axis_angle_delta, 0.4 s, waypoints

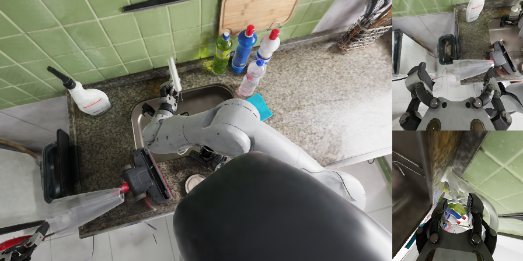R 573 -124 215, 72 -64 -28, 52 22 82, 46. L 356 438 403, 73 -31 -61, -40 -92 -1, 121. Camera 191 17 956, 23 -15 -96, -56 -83 0

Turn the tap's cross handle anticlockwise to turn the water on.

right position: 0.1 0.1 -0.2; rotation: -0.75 0.54 0.38 25.8; gripper: 3.4
